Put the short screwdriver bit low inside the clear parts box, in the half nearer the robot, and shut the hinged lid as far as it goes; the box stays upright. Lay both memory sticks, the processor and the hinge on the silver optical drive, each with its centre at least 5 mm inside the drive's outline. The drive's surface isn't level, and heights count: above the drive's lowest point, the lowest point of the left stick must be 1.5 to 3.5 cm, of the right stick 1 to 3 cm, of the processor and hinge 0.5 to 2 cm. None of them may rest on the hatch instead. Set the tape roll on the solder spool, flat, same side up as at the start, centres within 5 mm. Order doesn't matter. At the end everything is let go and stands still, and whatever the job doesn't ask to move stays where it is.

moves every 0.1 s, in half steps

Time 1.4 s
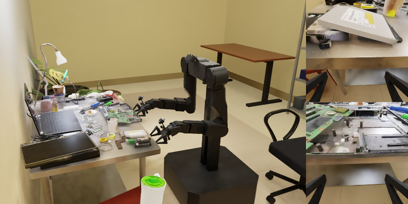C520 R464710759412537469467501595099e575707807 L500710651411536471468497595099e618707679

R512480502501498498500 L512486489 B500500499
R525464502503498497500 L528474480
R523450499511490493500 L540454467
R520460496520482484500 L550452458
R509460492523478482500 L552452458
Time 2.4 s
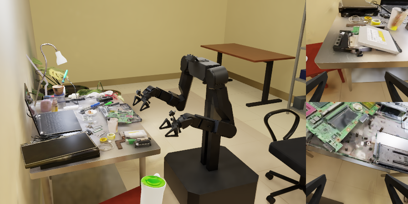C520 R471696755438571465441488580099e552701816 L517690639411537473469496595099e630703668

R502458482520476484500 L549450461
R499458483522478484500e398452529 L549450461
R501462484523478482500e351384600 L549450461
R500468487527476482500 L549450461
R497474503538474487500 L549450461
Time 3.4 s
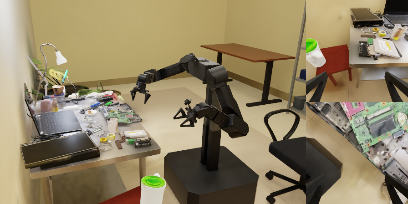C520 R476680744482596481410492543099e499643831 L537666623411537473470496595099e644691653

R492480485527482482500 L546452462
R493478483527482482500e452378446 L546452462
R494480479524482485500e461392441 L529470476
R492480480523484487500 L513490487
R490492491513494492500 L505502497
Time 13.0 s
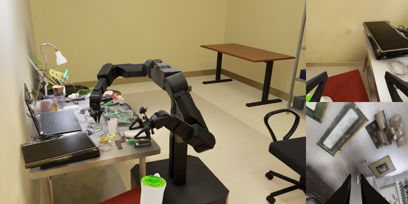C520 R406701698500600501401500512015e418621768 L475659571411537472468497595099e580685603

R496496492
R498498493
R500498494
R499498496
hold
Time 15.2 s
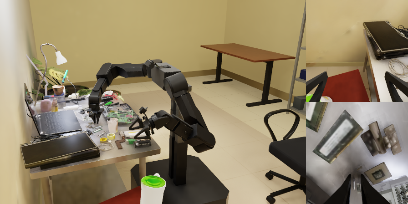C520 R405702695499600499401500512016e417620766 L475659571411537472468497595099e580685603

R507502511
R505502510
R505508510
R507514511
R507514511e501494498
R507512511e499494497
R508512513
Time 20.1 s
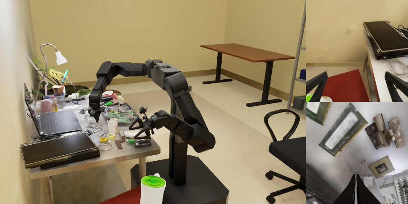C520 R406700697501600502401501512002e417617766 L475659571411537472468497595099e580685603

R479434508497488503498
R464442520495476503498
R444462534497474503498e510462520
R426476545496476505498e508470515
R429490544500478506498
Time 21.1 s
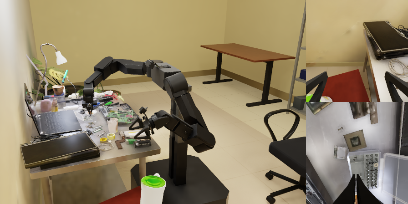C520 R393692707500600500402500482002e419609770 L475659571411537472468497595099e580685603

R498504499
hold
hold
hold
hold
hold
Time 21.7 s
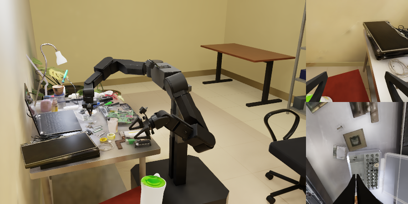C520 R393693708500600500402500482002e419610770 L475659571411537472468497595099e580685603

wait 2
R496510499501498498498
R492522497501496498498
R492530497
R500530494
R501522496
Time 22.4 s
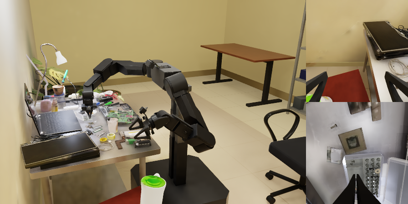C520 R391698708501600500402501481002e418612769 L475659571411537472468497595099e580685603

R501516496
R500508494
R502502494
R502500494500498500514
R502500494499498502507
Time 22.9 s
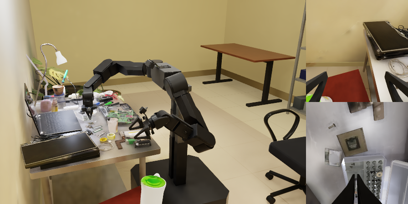C520 R391700708500600500402500480007e418613768 L475659571411537472468497595099e580685603

R500500494499500502505
R504500495
R506500496
R504500495
R503500497
R503474497
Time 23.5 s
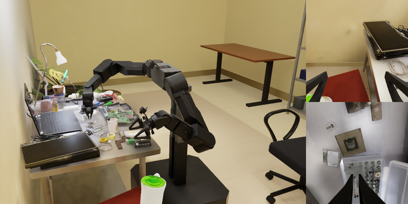C520 R391700708500600500402500481009e418613768 L475659571411537472468497595099e580685603

R503450499
R472430495499494497540
R438420496499492496540
R396432497503500497536
R384438493503500497516e484486415
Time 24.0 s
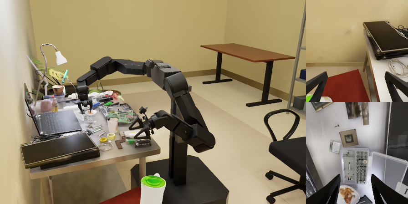C520 R387688706509600501404508472051e417608763 L474659571411537472469497595099e580685603

R395466499503502497506e483502410
R415490504502506494500
R451526509504508495500
R480558515506510496500
R501558517504506495500
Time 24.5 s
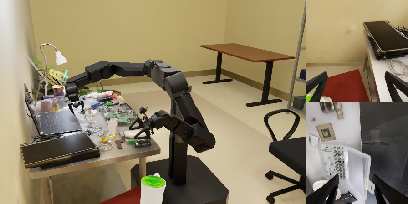C520 R373690705515599505406515471057e414612745 L475659571411537472468497595099e580685603

R499538516
R496520505
R497518501
R501516504
R499506504
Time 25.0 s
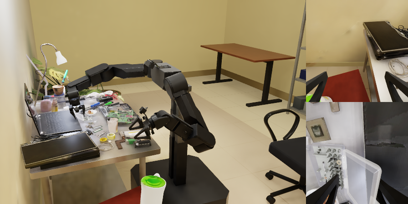C520 R374696706515599506406516471057e414617745 L475659571411537472468497595099e580685603

R495496503
R495494503
R495494503
R495494503
R495494503
R496496501
R497498503
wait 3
R497500503
hold
hold
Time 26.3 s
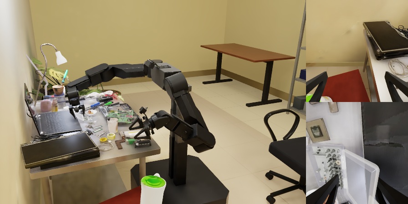C520 R374696706515599505405516472057e414617745 L475659571411537472468497595099e580685603

hold
hold
R499498502501500498487
R499496502501500498487
R498492499500500500481
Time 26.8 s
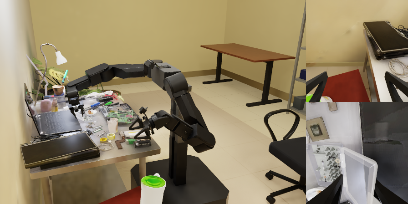C520 R373696707516599504405516473041e414617746 L475659571411537472468497595099e580685603

R501488498500498500490
R503482499499498502486
R504480501499498504492
R509482505499498504489
R515486501499496504494
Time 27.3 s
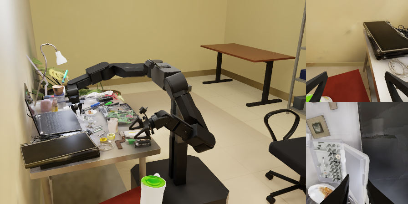C520 R373693708513599503404514474022e414615749 L475659571411537472468497595099e580685603

R521484499499494504491
R525486500499494504494
R530478499499494504504
R532470500499494504507
R539464498497492501516
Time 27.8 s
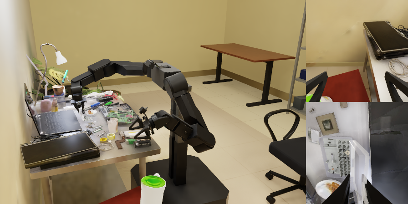C520 R377689710509600503404509474021e416610758 L475659571411537472468497595099e580685603

R543464497498494499513
R550474502501494498522
R555482506501492498515
R556498510503494492509
R554508509504494489500
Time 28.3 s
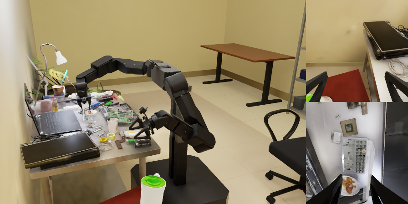C520 R385683711509600501404509474045e418606766 L475659571411537472468497595099e580685603

R546518509504494493500
R544522506501496496500e504494512
R543530510e504500514
R540534513505494497500
R534534507503494499500
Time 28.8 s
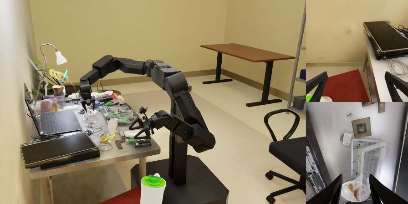C520 R392688713510599502404510474045e419606770 L475659571411537472468497595099e580685603

R532540504501494496500
R532542504502496494500
R524536504
R518526502
R516522501
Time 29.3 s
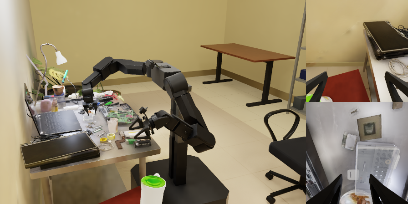C520 R395695714511599503404511473045e419610770 L475659571411537472468497595099e580685603

R515516501
R515512501
R513508500
R513510500
R513510500
R513510500
R513508500
R511508497
R509506499
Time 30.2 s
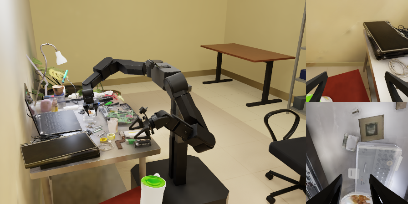C520 R395696714511599503405511472045e419610770 L475659571411537472468497595099e580685603

R509506499
R506506500
R503500497
R499492496
R492470493
R485448489
R476440456497496508509
R473436424496494513509
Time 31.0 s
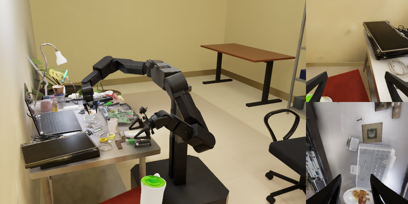C520 R396690710513599504405513470051e418607767 L474659571411537472469497595099e580685603

R485458398496490513506
R489470391495488515500
R489476391493488515500
R491478394493490515500
R487506424496494511500
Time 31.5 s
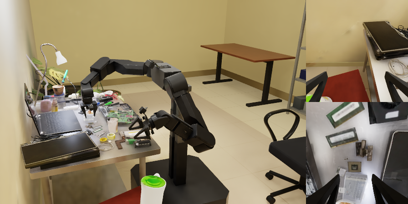C520 R397687686503600501408503460054e415607752 L474659571411537472469497595099e580685603

R488530452498496508500
R489542484
R489536496e497534495
R485510495e498518499
R488496492
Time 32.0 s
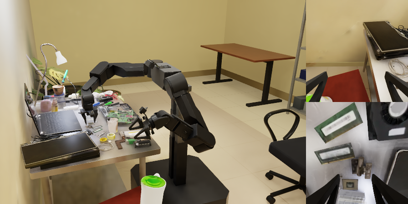C520 R397696682502600501409502458054e414613747 L475659571411537472468497595099e580685603

R483486494
R483486494
R483486494
R489488494
R494492494
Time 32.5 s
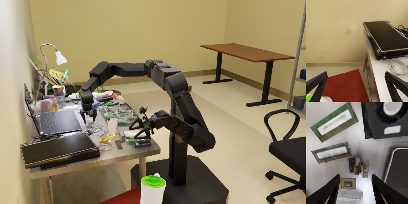C520 R396696682502600501409502459054e414613747 L475659571411537472468497595099e580685603

R495492496
R496492499
R496494499
hold
hold
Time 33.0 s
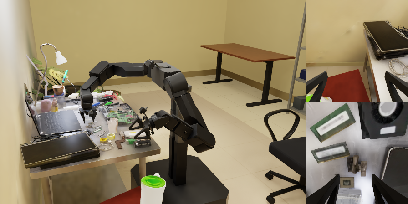C520 R395695682501600500409501459054e414613746 L475659571411537472468497595099e580685603

hold
R498518499498496499500
R496536499498492499500
R498542499
R508546501
R509538503
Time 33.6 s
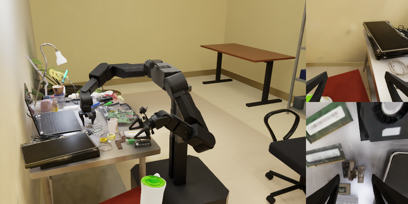C520 R394700681500600499410499456054e414616745 L475659571411537472468497595099e580685603

R508532503
R508528503
R511530504
R511526506
R511526506
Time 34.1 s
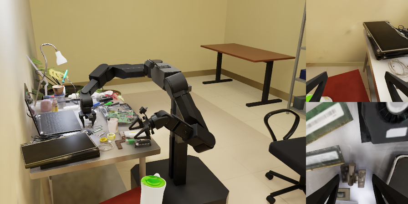C520 R394702681499600499410499456055e414617745 L475659571411537472468497595099e580685603

R513526506
R513526506
R513524506503500497475
R513526506503500497475
R513524506503500497486
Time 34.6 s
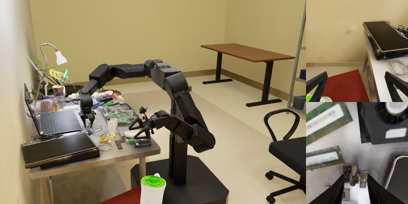C520 R394702681499600499410499456038e414617745 L474659571411537472469497595099e580685603

R511522506503500497493
R511522506503500497493
R511522506503500497493
R509500505
R506476502
R504442499
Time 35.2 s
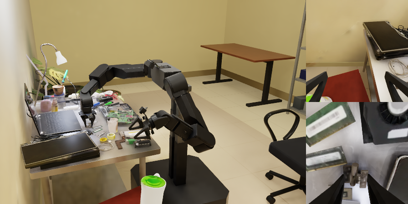C520 R395700681502600500409502458038e414617745 L474659571411537472469497595099e580685603

R498412499e503456522
R496432501e503466522
R502472501
R504496506
R506500506
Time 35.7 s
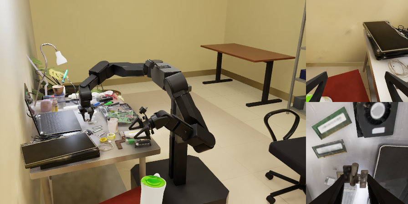C520 R393690681500600500410500457038e414612746 L474659571411537472469497595099e580685603

R506500506
R506500506
R504500506
R503500505
hold
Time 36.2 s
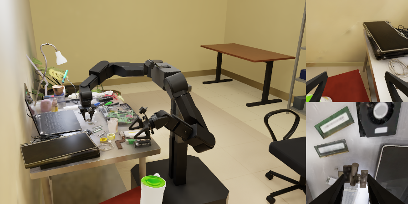C520 R394690681500600500410500457038e414611747 L474659571411537472469497595099e580685603

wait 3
R522488490498504499490
R544474481496506499490
R576454466492504499490
R590438456489504501490
R604436454490502499490
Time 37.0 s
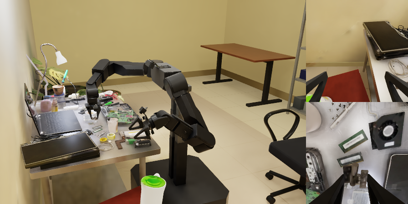C520 R408683676502600496406501466038e415608749 L474659571411537472469497595099e580685603

R605434450490502499490
R607446449490502499490e504456476
R612452446490502499490e504456463
R619468446493500502490
R624486448492500499490
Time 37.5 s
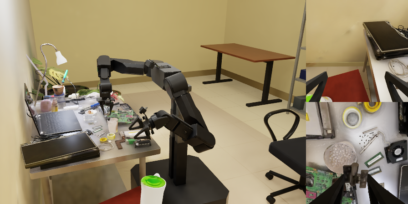C520 R432673665502599489403499477038e416602743 L474659571411537472469497595099e580685603

R626494449490500497490
R629496446490500497490
R623526452493498496490
R616550456493496496490
R586580469497496495490
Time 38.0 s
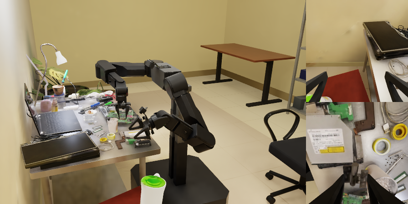C520 R457678653502598481402499481038e416607726 L474659571411537472469497595099e580685603

R566596479501494496490
R534586486
R518568485
R497544482
R497534484
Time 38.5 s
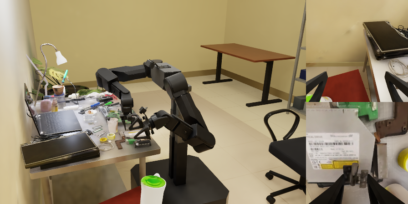C520 R464694652505598483402501479038e417619717 L474659571411537472469497595099e580685603

R499518485
R500510487
R499504489
R499504489
R499504489
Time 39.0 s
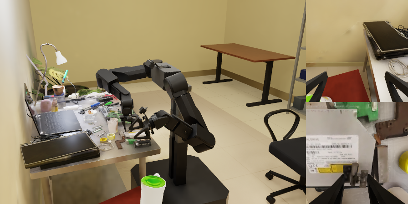C520 R464695651504598482402501480038e418620716 L474659571411537472469497595099e580685603

R501504492
R499502496
hold
hold
hold
R500500500500500500514
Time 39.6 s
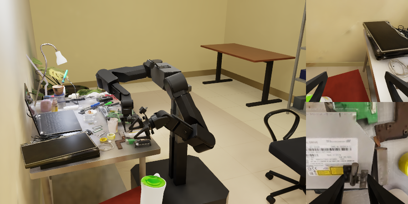C520 R464696650504598482402500480038e418620716 L474659571411537472469497595099e580685603

R500500500500500500511
R500500500500500500509
hold
hold
hold
R499472504
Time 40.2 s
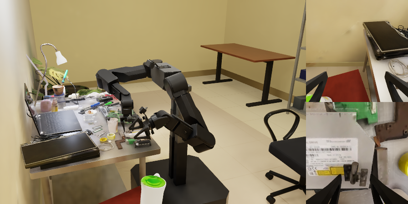C520 R464696650504598482402500480048e418619716 L474659571411537472469497595099e580685603

R497446510
R484410511502514501500
R471384512502526501500
R449400513502532501496
R436424517502534501500
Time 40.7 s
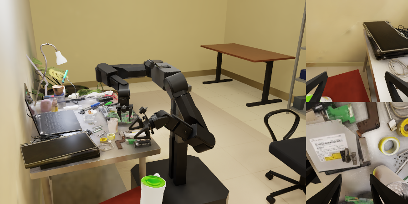C520 R458678653502599486400502498046e417610722 L474659571411537472469497595099e580685603

R410460525504536499500
R391478525504538499500
R375490528506542500500
R376488527506542500500e500468552
R380494526506542500500e502468539
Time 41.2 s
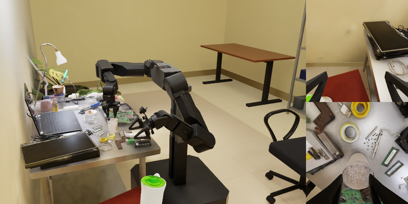C520 R434675659501600492404503529044e415607734 L474659571411537472469497595099e580685603

R376500527508542502500
R393530530509542499500
R405554528509542499500
R427576524508538496500
R440588522508534496500
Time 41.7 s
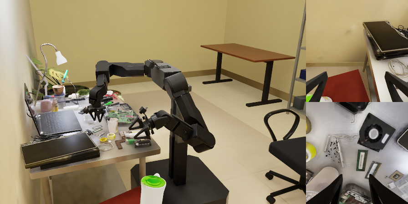C520 R412685663499600498418501557044e415609736 L474659571411537472469497595099e580685603

R465568516505520497500e497534489
R487550508503508499500
R502522501
R504510499
hold
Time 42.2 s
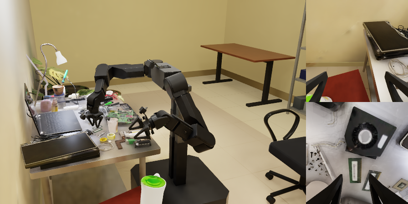C520 R409694665500600499422500562044e414615735 L474659571411537472469497595099e580685603

hold
hold
R500516500
R503534499502498501500
R506540500
R507536498
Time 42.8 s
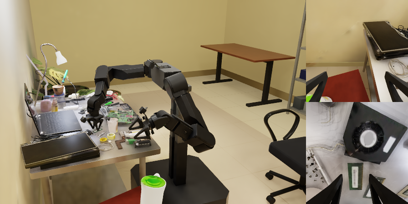C520 R409699665500600500421500562044e414617733 L474659571411537472469497595099e580685603

R501524498
R498520499
R504520501
R506518502
R506520502
R508522502
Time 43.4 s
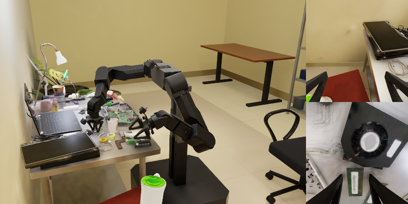C520 R409702665500600500421500562044e414619733 L474659571411537472469497595099e580685603

R508522502
R508520502
R507520504500500500474
R507522504500500500474
R507522511503500499484
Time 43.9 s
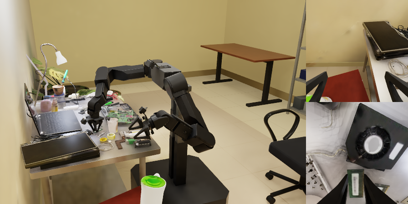C520 R409702663499600498421500561026e415619732 L474659571411537472469497595099e579685603

R506516515503502497493e501518504
R506516513503502497493
R507516511501502496493
R505492510
R501470509
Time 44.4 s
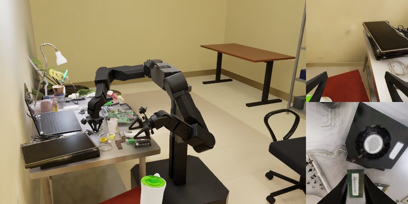C520 R409702663499600499421500561026e415620733 L474659571411537472469497595099e579685603

R498434506
R497406503
R496422494496498505490
R499462496
R508494502
